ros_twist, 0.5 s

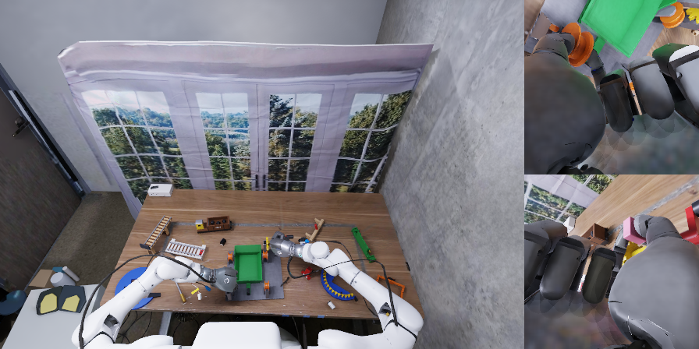R 578 -116 170, 96 4 -27, 4 -100 -1, 9, tips -66 -153 222, -66 -169 224, -35 -148 128, -15 -150 123, 1 -156 117. L 381 112 97, 50 1 -87, 6 -100 2, 17, tips -55 157 218, -55 183 219, -27 155 120, -5 155 118, 13 161 109. Camera -129 -55 1312, 70 1 -71, 1 -100 -1

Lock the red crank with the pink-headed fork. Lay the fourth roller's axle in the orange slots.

right_twist: {linear: {x: 0.000, y: -0.001, z: -0.004}, angular: {x: 0.02, y: 0.00, z: 0.00}}
right_gripper: {position: 0.000}
right_thumb: {thumb_x: 0.000, thumb_y: 0.000, thumb_z: 0.000}
right_index: {index_x: 0.000, index_y: 0.000, index_z: 0.000}
right_middle: {middle_x: 0.000, middle_y: 0.000, middle_z: 0.000}
right_ring: {ring_x: 0.000, ring_y: 0.000, ring_z: 0.000}
right_little: {little_x: 0.000, little_y: 0.000, little_z: 0.000}
left_twist: {linear: {x: -0.001, y: 0.003, z: -0.003}, angular: {x: 0.00, y: 0.00, z: 0.00}}
left_gripper: {position: 0.000}
left_thumb: {thumb_x: 0.000, thumb_y: 0.000, thumb_z: 0.000}
left_index: {index_x: 0.000, index_y: 0.000, index_z: 0.000}
left_middle: {middle_x: 0.000, middle_y: 0.000, middle_z: 0.000}
left_ring: {ring_x: 0.000, ring_y: 0.000, ring_z: 0.000}
left_little: {little_x: 0.000, little_y: 0.000, little_z: 0.000}
